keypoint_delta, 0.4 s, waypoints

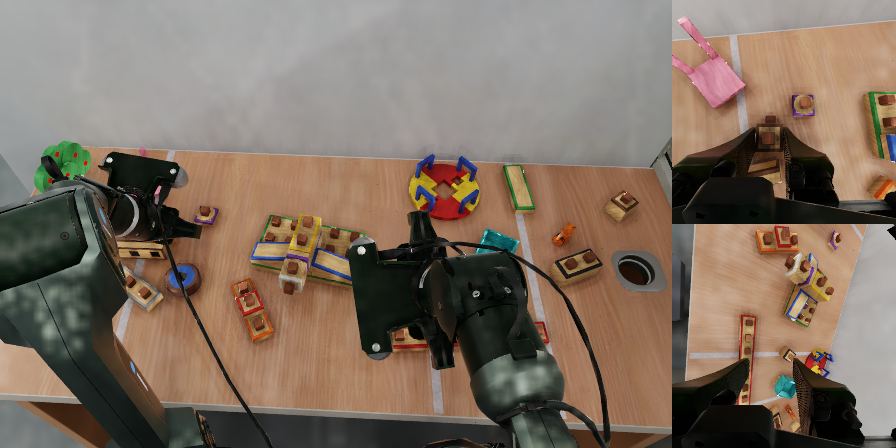R 95 569 310, -7 88 46, -15 -47 87, 52. L -267 684 486, 13 86 49, 97 -1 -23, 31. Camera 712, 0 81 58, 100 0 0

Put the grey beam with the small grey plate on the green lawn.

R499501500502501496501496504 L502504500522500495478500505
